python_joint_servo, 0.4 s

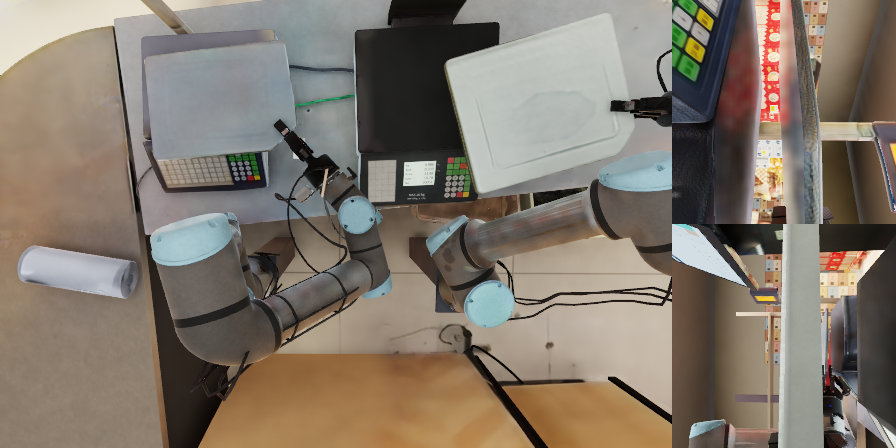R joints 30 -48 68 -17 -59 89, 442 -534 278, 3 100 4, 0 4 -100, 26. L joints 15 -78 128 -52 -27 272, 414 184 189, 74 67 -2, 1 1 100, 17. Camera 274 35 1255, -8 2 -100, 0 -100 -2
right.servo_j([0.518, -0.846, 1.193, -0.294, -1.031, 1.546])
right.gripper.move(0.026)
left.servo_j([0.256, -1.355, 2.229, -0.910, -0.478, 4.739])
left.gripper.move(0.017)

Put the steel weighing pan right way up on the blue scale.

right.gripper.move(0.000)
left.servo_j([0.253, -1.333, 2.237, -0.906, -0.477, 4.722])
left.gripper.move(0.000)
